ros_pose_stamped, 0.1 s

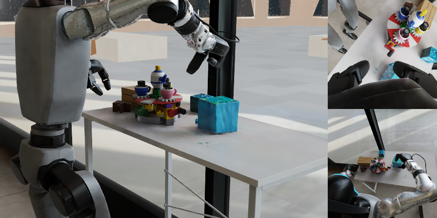R 321 -172 199, -5 63 -77, 86 42 29, 40, tips -27 54 126, -27 101 119, -53 38 50. L 321 262 73, 36 -45 -82, 86 49 11, 51, tips 24 51 123, 27 110 126, 50 39 48. Camera -589 -1060 372, 65 72 -22, 74 -67 1
right_pose: {position: {x: 0.3208, y: -0.1717, z: 0.1990}, orientation: {x: -0.459, y: -0.822, z: -0.279, w: 0.188}}
right_gripper: {position: 0.0401}
right_thumb: {thumb_x: -0.0267, thumb_y: 0.0537, thumb_z: 0.1260}
right_index: {index_x: -0.0270, index_y: 0.1009, index_z: 0.1188}
right_middle: {middle_x: -0.0534, middle_y: 0.0375, middle_z: 0.0502}
left_pose: {position: {x: 0.3205, y: 0.2618, z: 0.0726}, orientation: {x: 0.493, y: 0.816, z: -0.104, w: 0.284}}
left_gripper: {position: 0.0513}
left_thumb: {thumb_x: 0.0241, thumb_y: 0.0512, thumb_z: 0.1229}
left_index: {index_x: 0.0273, index_y: 0.1098, index_z: 0.1264}
left_middle: {middle_x: 0.0497, middle_y: 0.0391, middle_z: 0.0478}

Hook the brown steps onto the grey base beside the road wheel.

right_pose: {position: {x: 0.3207, y: -0.1718, z: 0.1988}, orientation: {x: -0.458, y: -0.823, z: -0.279, w: 0.188}}
right_gripper: {position: 0.0447}
right_thumb: {thumb_x: -0.0266, thumb_y: 0.0543, thumb_z: 0.1260}
right_index: {index_x: -0.0269, index_y: 0.1004, index_z: 0.1187}
right_middle: {middle_x: -0.0534, middle_y: 0.0376, middle_z: 0.0500}
left_pose: {position: {x: 0.3262, y: 0.2564, z: 0.0390}, orientation: {x: 0.441, y: 0.836, z: -0.138, w: 0.297}}
left_gripper: {position: 0.0585}
left_thumb: {thumb_x: 0.0240, thumb_y: 0.0518, thumb_z: 0.1229}
left_index: {index_x: 0.0271, index_y: 0.1092, index_z: 0.1263}
